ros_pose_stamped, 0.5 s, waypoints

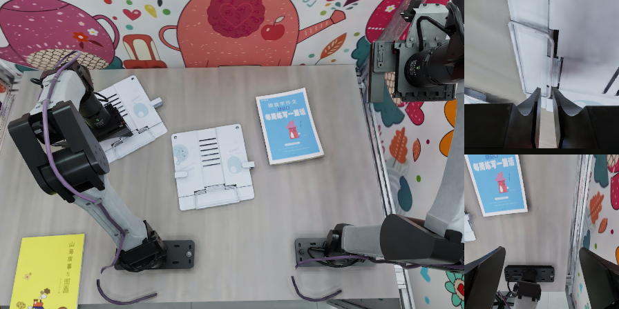R 276 -278 319, 48 1 -88, 1 -100 0, 87. L 336 332 43, -12 -6 -99, 85 51 -14, 14. Camera -23 28 810, 35 0 -94, -2 -100 -1
right_pose: {position: {x: 0.2759, y: -0.2782, z: 0.3186}, orientation: {x: -0.969, y: -0.004, z: -0.249, w: 0.002}}
right_gripper: {position: 0.0870}
left_pose: {position: {x: 0.3362, y: 0.3325, z: 0.0426}, orientation: {x: -0.493, y: -0.867, z: 0.059, w: 0.038}}
left_gripper: {position: 0.0138}

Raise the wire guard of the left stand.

right_pose: {position: {x: 0.2757, y: -0.2782, z: 0.3186}, orientation: {x: -0.969, y: -0.004, z: -0.249, w: 0.002}}
left_pose: {position: {x: 0.3405, y: 0.3328, z: 0.0213}, orientation: {x: -0.496, y: -0.866, z: 0.047, w: 0.031}}
left_gripper: {position: 0.0140}
